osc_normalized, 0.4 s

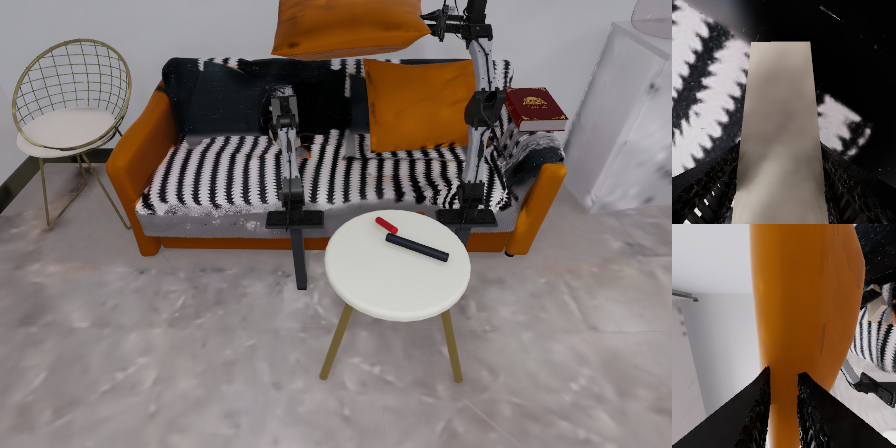R 369 -127 947, 26 97 1, -2 1 -100, 23. L 538 406 399, 19 20 -96, 51 -86 -8, 72. Camera -1172 142 1459, 73 1 -68, 0 -100 -1

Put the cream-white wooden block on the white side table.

[0.000, 0.000, 0.000, 0.000, 0.000, 0.000, 1.00, -0.534, -0.090, 0.312, -0.002, 0.011, 0.003, 0.34]
